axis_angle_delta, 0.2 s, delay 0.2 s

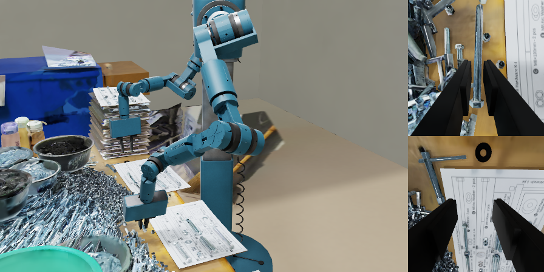R 420 -164 102, -1 1 -100, -91 -42 1, 36. L 283 445 54, 15 -42 -90, -94 -34 0, 12. Base. Camera 107 1784 873, -3 -94 -34, -100 3 0

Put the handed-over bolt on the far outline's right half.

right position: -0.3 1.4 -0.2; rotation: 0.82 -0.43 -0.37 0.1; gripper: 3.5
left position: 0.5 -4.6 2.2; rotation: 0.71 0.65 0.25 0.7; gripper: 0.0
base: 0.0 0.0 0.0
